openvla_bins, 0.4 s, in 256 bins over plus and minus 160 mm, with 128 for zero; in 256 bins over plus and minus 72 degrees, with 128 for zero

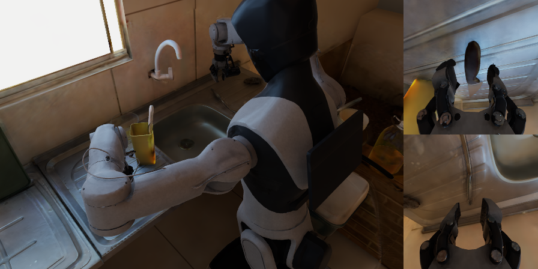R 87 -273 1480, 0 76 65, -92 25 -29, 38. L -300 182 1098, -6 66 75, -90 28 -32, 55. Camera 1000, 0 -76 -65

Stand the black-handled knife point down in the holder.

128 128 128 128 128 128 82 128 130 131 128 127 128 0
